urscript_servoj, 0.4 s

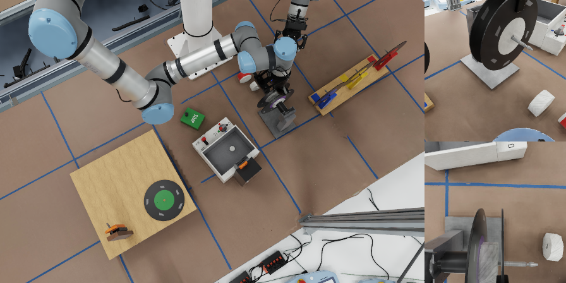R joints 29 -21 82 -106 107 159, 442 134 218, 2 7 -100, -100 -3 -3, 3. L joints -9 -71 -122 -154 -68 -38, 302 302 152, 50 -44 -74, -66 -76 0, 75. Camera 787 -377 1445, -22 13 -97, 50 86 0
servoj([0.5099, -0.3588, 1.4268, -1.8467, 1.8751, 2.7676]) # right
rq_move(245) # right
servoj([-0.1488, -1.2444, -2.1376, -2.6947, -1.1862, -0.6606]) # left
rq_move(36) # left

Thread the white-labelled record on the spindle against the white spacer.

servoj([0.5174, -0.3546, 1.4142, -1.8396, 1.8803, 2.7621]) # right
rq_move(207) # right
rq_move(34) # left
